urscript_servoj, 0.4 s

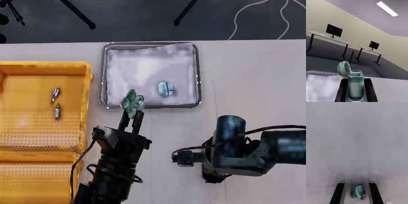R joints -73 -53 93 -98 123 -54 81, 272 -180 19, -1 -1 -100, 100 -7 0, 35. L joints -7 17 -38 -107 60 -31 130, 352 38 254, 94 -29 16, -33 -88 34, 22. Camera 131 -6 860, 39 -1 -92, -1 -100 0
servoj([-1.2794, -0.9242, 1.6187, -1.7191, 2.1529, -0.9501, 1.4151]) # right
rq_move(68) # right
servoj([-0.1147, 0.3014, -0.6715, -1.8706, 1.0451, -0.5325, 2.2608]) # left
rq_move(140) # left

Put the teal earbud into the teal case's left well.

servoj([-1.2736, -0.9153, 1.6212, -1.6990, 2.1558, -0.9403, 1.4079]) # right
rq_move(63) # right
rq_move(255) # left
